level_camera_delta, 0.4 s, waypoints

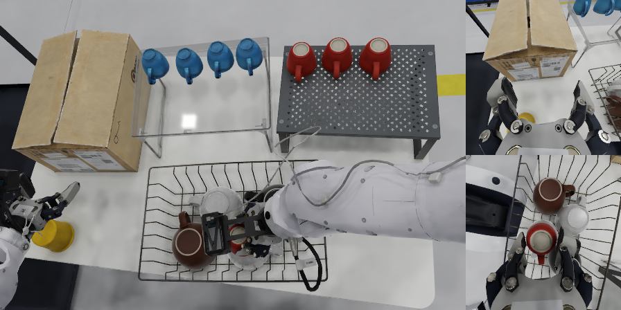R -128 759 135, -63 77 -9, -14 0 99, 56. L -512 704 256, 15 42 90, 99 0 -16, 106. Camera 887, -17 91 37, 98 18 0

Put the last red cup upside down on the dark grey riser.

R597458593501555500477 L500500500500500500501
